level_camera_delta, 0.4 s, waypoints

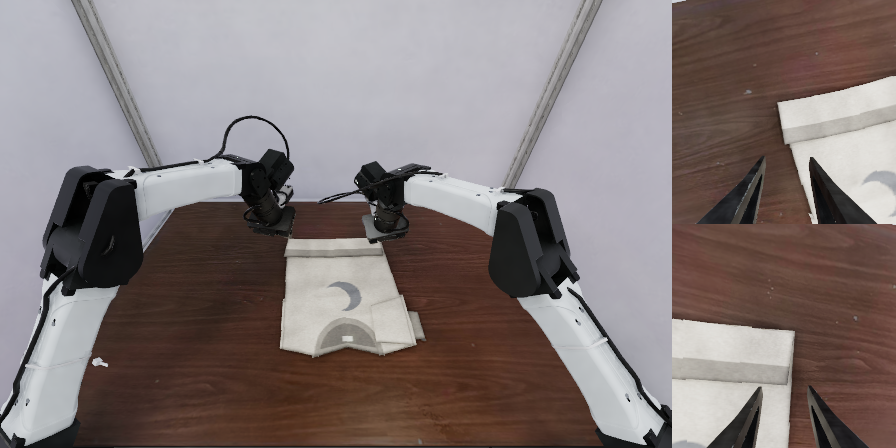R 122 516 566, 2 93 38, 98 -10 18, 45. L -142 487 554, 12 93 36, 97 -4 -23, 45. Camera 575, 0 63 77, 100 0 0

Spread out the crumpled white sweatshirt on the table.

R502471441481440467495 L499480416493561491493
